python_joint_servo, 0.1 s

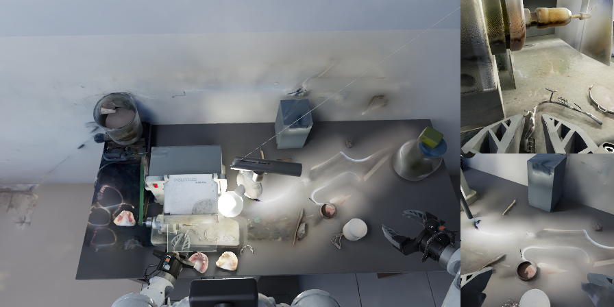R joints -148 -44 169 -101 34 27 78, 260 -504 298, 69 41 -59, 50 -87 -1, 79. L joints 144 -89 -94 -121 5 -2 -21, 278 150 55, 87 -31 -39, -33 -94 0, 15. Camera 32 -14 1251, 44 -1 -90, -2 -100 0
right.servo_j([-2.579, -0.774, 2.950, -1.760, 0.598, 0.476, 1.354])
right.gripper.move(0.079)
left.servo_j([2.506, -1.545, -1.642, -2.119, 0.079, -0.040, -0.370])
left.gripper.move(0.015)

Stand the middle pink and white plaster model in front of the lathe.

left.servo_j([2.508, -1.545, -1.643, -2.118, 0.078, -0.042, -0.370])
